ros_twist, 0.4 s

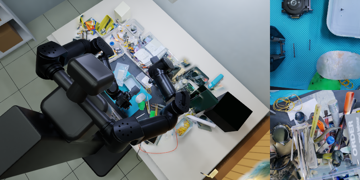R 445 -116 77, 0 0 -100, 94 -35 0, 71. L 161 -56 15, 1 -1 -100, -2 -100 1, 26. Camera 32 -283 1234, 21 20 -96, 70 -72 0

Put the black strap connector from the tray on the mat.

right_twist: {linear: {x: 0.000, y: 0.000, z: 0.000}, angular: {x: 0.00, y: 0.00, z: 0.00}}
right_gripper: {position: 0.071}
left_twist: {linear: {x: 0.002, y: 0.000, z: 0.006}, angular: {x: 0.00, y: 0.00, z: 0.00}}
left_gripper: {position: 0.060}
